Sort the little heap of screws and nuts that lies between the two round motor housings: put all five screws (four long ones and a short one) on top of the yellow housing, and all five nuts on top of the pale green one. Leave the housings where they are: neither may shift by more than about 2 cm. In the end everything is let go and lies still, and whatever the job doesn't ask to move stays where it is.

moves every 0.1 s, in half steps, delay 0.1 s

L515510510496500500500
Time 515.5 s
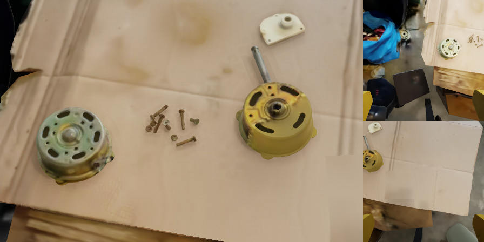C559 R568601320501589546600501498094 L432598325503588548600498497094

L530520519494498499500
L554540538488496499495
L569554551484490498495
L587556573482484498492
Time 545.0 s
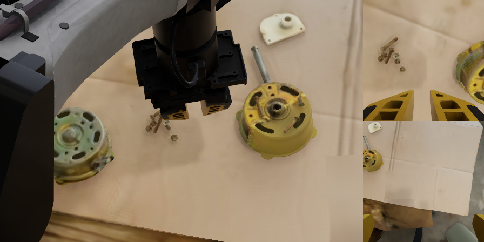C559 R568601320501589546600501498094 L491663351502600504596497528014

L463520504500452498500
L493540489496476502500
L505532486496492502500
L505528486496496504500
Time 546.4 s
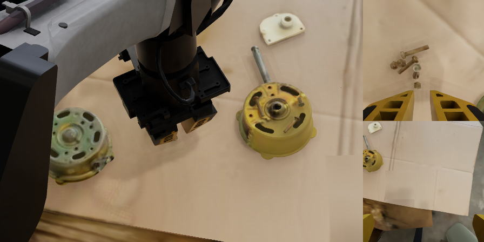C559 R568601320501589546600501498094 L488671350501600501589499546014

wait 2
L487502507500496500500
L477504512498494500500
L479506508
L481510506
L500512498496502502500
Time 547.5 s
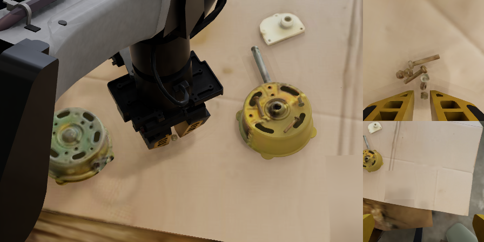C559 R568601320501589546600501498094 L487674350500600498588501547014

L502512496
L502504496
L502498498
hold
L504500502
L504500502
L504500502
L504500502
L504498502
L504498502
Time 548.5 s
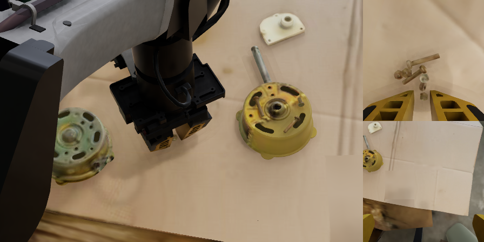C559 R568601320501589546600501498094 L487674350499600498588502547014

L504500502
L504498502
L504498502
L504500502
L504500502
L504500502
L504500502502502500495
L504498502502502500495
L502498500502502500495
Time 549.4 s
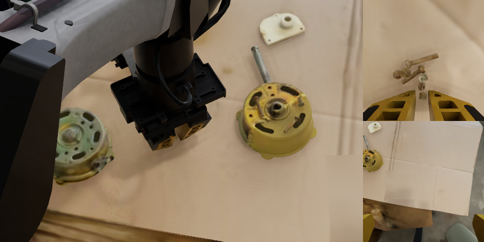C559 R568601320501589546600501498094 L487674350499600498588502547008

L500498500502502500495
L500498500500502500495
hold
L497466506508502497500
L495432514515502494506
L490410515517504494500
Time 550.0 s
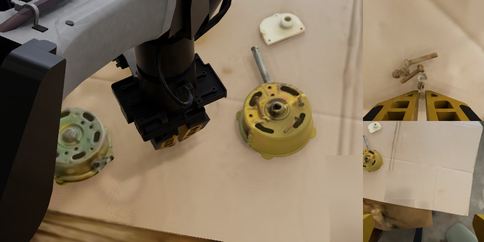C559 R568601320501589546600501498094 L487674350499600498589502546005

L488390519517506492500
L455386505515522494500
L420394492513536495500
L396418477510546499500
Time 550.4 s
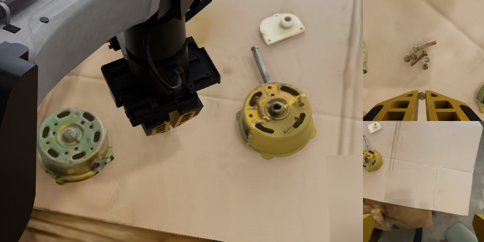C559 R568601320501589546600501498094 L482662350501600500592499539005

L391448466508554501500
L399476467506554503500
L404490474506550503500
L435506483504538500500
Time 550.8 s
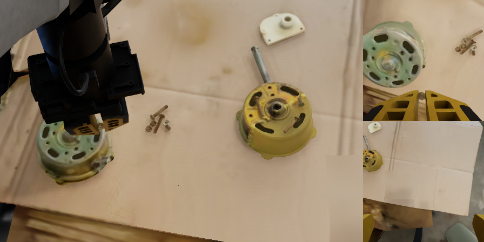C559 R568601320501589546600501498094 L466659344501600499598499518005

L465518486502528500500
L497522488502518500500
L509522487500510502500
L509514491
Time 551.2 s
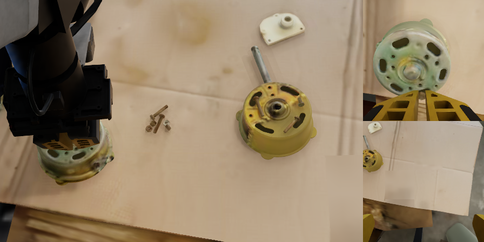C559 R568601320501589546600501498094 L462664343501600498600499508005

L507512493
L501508494
L497506494
L497504494
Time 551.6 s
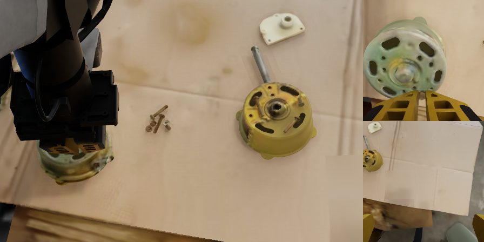C559 R568601320501589546600501498094 L463665342501600498600500507005

L497504494
L496504496
L496502496
L496502496
L496502496
L496502496
L496502496
L498500496
hold
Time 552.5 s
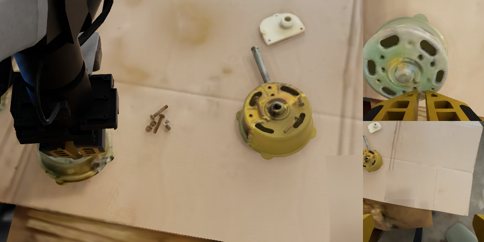C559 R568601320501589546600501498094 L463666342500600497600500507005

L498496502
L498494502
L498494502
L500488502504502500514
L500480504506502499508
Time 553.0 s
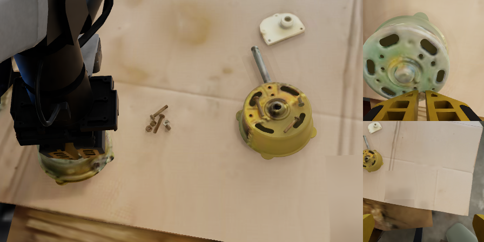C559 R568601320501589546600501498094 L463666342500600497600500507010

L503452512514502497500
L504424523523504494500
L507404525527508495500
L511392529527510495500
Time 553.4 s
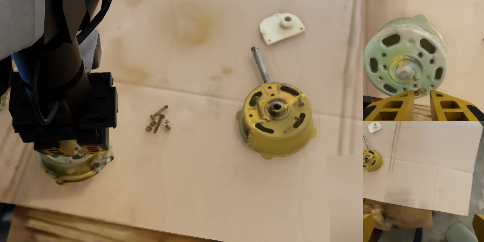C559 R568601320501589546600501498094 L463662343502600502600498505014

L532438542510528499500
L551486552496544504500
L568510563493558505500
L572518562495564506500
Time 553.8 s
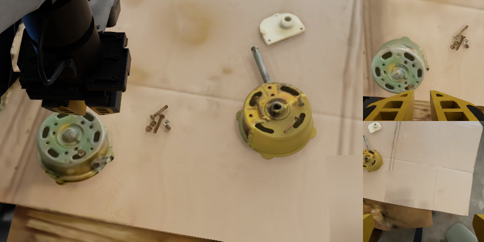C559 R568601320501589546600501498094 L471657350502600501599498488014

L572506566504564502500
L569500570510564499500
L539508568512550499500
L511516568514536499500
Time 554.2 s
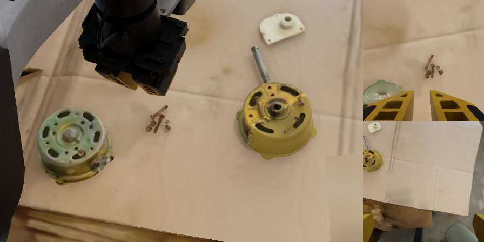C559 R568601320501589546600501498094 L483660360502600503591499458014

L505536529504522500500
L510554497496512504500
L508550483492506503500
L504544482491504505500
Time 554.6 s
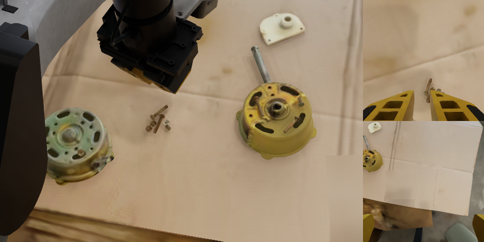C559 R568601320501589546600501498094 L484667362502600502587499451014

L505526490496504504500
L504510498
L500506500
L498504502
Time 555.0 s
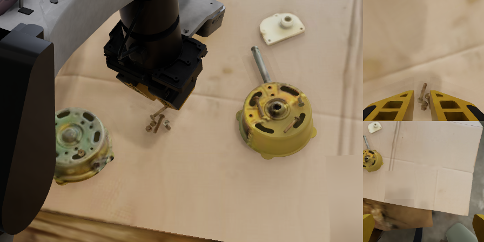C559 R568601320501589546600501498094 L484670361501600500586499450014

L498506500
L498506500
L498506500
L498504500
L498504500
L498504500
L498504500
L498504500
L498504500
L500514498498500502500
L502524496496500502500
L503528494
L501526494494500501500
L501516494
L500510498
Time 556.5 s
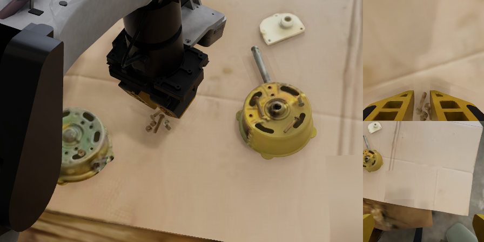C559 R568601320501589546600501498094 L485674360500600498586499449014

L502502500498500500495
L502494500500500500495
L502498500500500500495
L502500500498500500495
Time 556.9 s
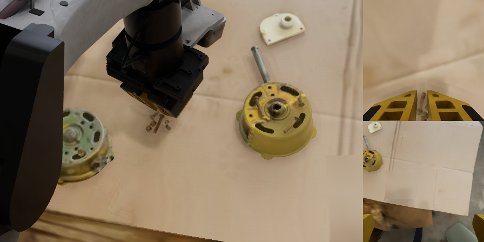C559 R568601320501589546600501498094 L484674360500600498586499449004

hold
hold
L504500502
L504500502
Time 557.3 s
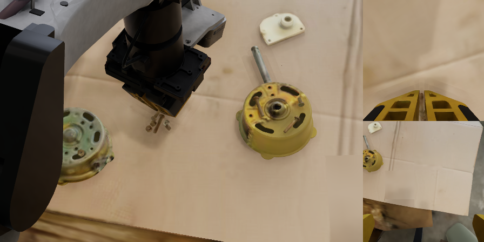C559 R568601320501589546600501498094 L484674360500600498586499449003

L504500502500500498506
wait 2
L507456511509502495500
L512412521519504490500
L516386524523506488500
L518362522525506489500
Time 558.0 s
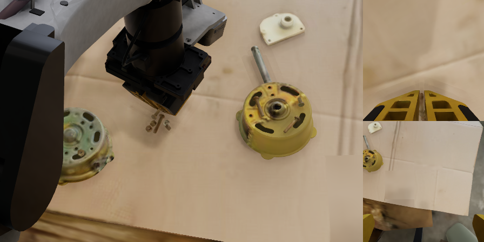C559 R568601320501589546600501498094 L485672361500600499586500448003

L550358521529520489500
L578370520532534487500
L597416500527546491500
L594452482523550492500
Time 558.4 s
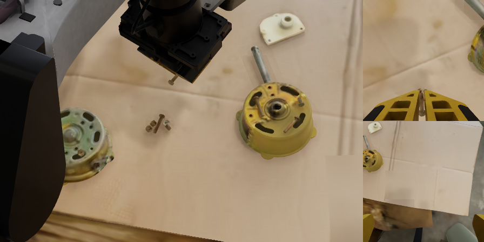C559 R568601320501589546600501498094 L495658363505599509577502437003

L592466485525550493500
L591464491527550491500
L577484496523544492500
L565510495517538496500
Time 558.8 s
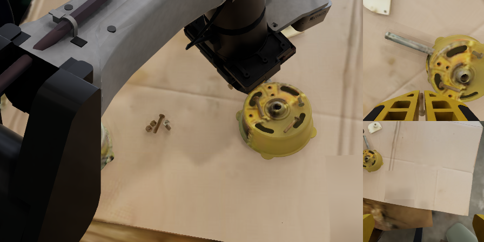C559 R568601320501589546600501498094 L512660361512598518558507419003

L528494503512524497500
L500470516513510495500
L499496506506502497500
L507524493498500500500
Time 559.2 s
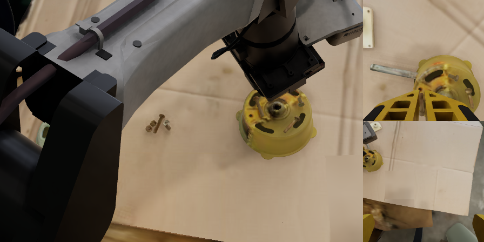C559 R568601320501589546600501498094 L517662361516597521549511414003

L505520488
L503512494
L502508496
L502504496
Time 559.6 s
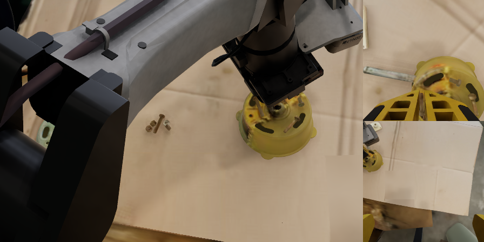C559 R568601320501589546600501498094 L516664360515597520549510413003

hold
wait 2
L500492500502498498514
L502480500504498496506
L499438510511496491500
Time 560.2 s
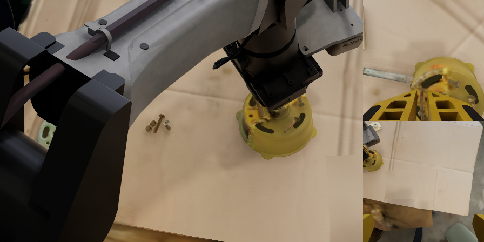C559 R568601320501589546600501498094 L516665360515597520549510414012

L498398520518496486500
L492378521518490484500
L490366521518488484500
L449414509499458490500
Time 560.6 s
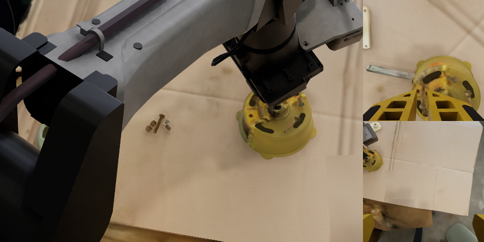C559 R568601320501589546600501498094 L516659360516596522551511414008

L404468498478428498500
L376486497470400497509
L371482503472386495509
L381494500476384498505
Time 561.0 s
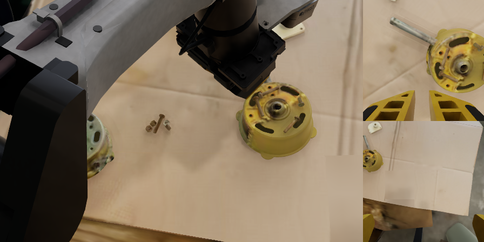C559 R568601320501589546600501498094 L500659359507599511580501440016

L390508497478386500500
L409502507488404495500
L421490520501418492500
L463518506498450496500
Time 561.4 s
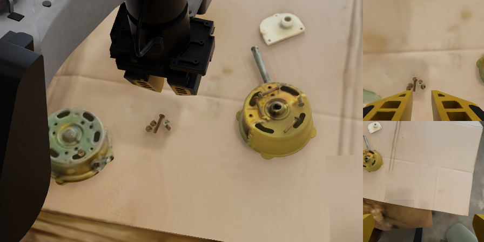C559 R568601320501589546600501498094 L484664360501600503599499487016

L501542494496476500500
L513538487494492501500
L516534486494498501500
L509520491
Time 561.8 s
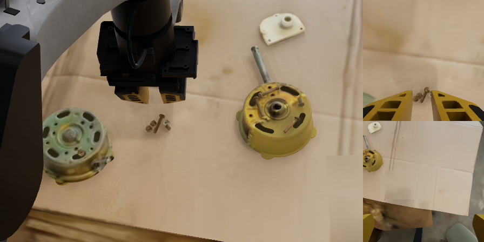C559 R568601320501589546600501498094 L483670359500600501600500496016

L502506496
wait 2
L502508498498498500500
L502516496496498502500
L502520496
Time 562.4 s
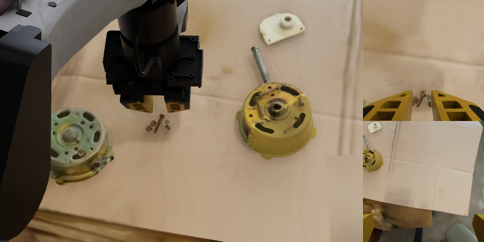C559 R568601320501589546600501498094 L484672358500600500600500497016

L502520496
L502512498498498502500
L500508496
L500500498498500500495
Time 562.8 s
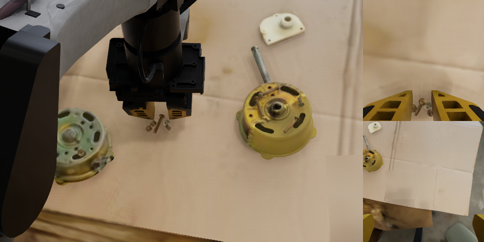C559 R568601320501589546600501498094 L484674358499600499600500497016

L500494500500500500495
L500498500500500500494
L500500498498500500495
L498500498498500500495
